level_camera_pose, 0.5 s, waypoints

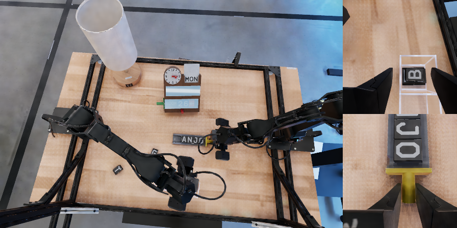R 189 889 184, -50 86 4, 8 0 100, 14. L 77 784 -3, 57 81 -13, -22 0 -98, 44. Camera 905, 0 94 34, 100 0 0
R547722296450586504508500600014 L519696249557581487478500402044

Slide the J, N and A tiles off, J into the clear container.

R547722296450586504508500600000 L527712288558581494489500401046
